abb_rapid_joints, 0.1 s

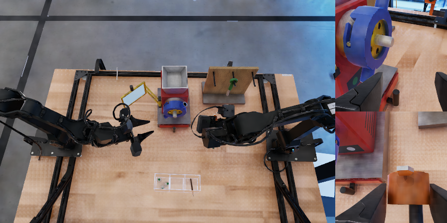R joints 11 88 72 -65 39 100, 49 -149 186, 60 23 -77, 6 -97 -25, 29. L joints -11 71 25 29 -33 -11, 19 98 180, 37 -89 -26, -92 -38 0, 39. Camera -308 19 1022, 43 1 -91, 2 -100 0
T_ROB_R: MoveAbsJ [10.7,88.3,72.1,-65.3,38.7,99.5], vmax, fine, tool0;
T_ROB_R: g_MoveTo 28.6;
T_ROB_L: MoveAbsJ [-11.3,70.9,24.6,28.9,-33.3,-10.6], vmax, fine, tool0;
T_ROB_L: g_MoveTo 39.0;

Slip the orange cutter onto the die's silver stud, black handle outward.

T_ROB_R: MoveAbsJ [11.1,99.9,82.7,-62.5,37.7,98.6], vmax, fine, tool0;
T_ROB_R: g_MoveTo 0.0;
T_ROB_L: g_MoveTo 39.9;
